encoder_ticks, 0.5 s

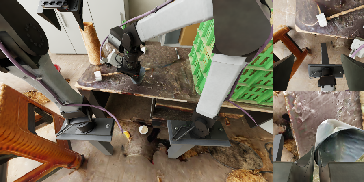R joints 54 101 72 -43 6 -30, 239 42 534, 27 20 -94, 96 -15 24, 6. L joints 12 85 111 -88 4 10, 267 279 770, 46 2 -89, 2 -100 -1, 87. Camera -176 4 917, 65 5 -76, 5 -100 -2
2660,3197,2866,1564,2115,1712,6,2180,3015,3307,1042,2096,2161,87

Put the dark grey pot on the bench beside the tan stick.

2662,3202,2821,1613,2112,1690,0,2180,3015,3307,1042,2096,2161,87
